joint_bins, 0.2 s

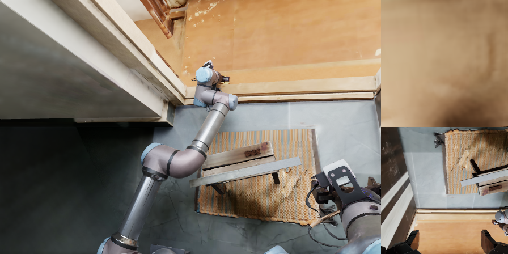R joints 45 -128 111 -94 -70 -40, 371 -333 688, 49 0 -87, 1 100 1, 88. L joints 74 5 17 -134 -87 -7, 982 160 35, 38 -5 -93, 12 99 0, 60. Camera 292 -207 1380, 27 35 -90, 10 -94 -34

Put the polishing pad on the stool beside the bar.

128 128 128 128 128 128 255 128 129 127 129 128 128 59
